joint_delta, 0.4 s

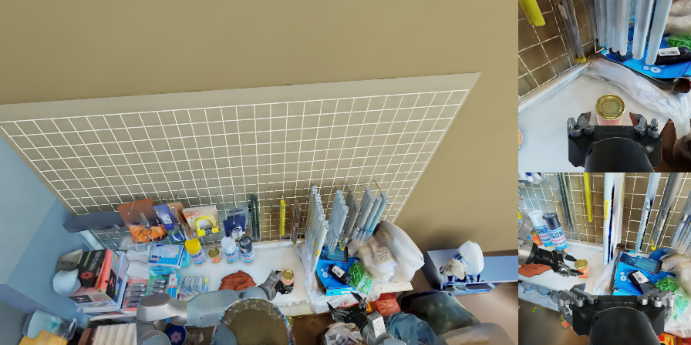R joints -110 77 72 137 17 -32 -39, 306 -323 198, 79 23 -56, 29 -96 1, 104. L joints 5 -67 66 -96 -71 22 -37, 464 -149 48, 54 -52 -66, -74 -67 -7, 76. Camera -55 -17 1283, 70 -3 -71, -8 -100 -3

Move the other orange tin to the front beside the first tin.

L503589489381482506449500
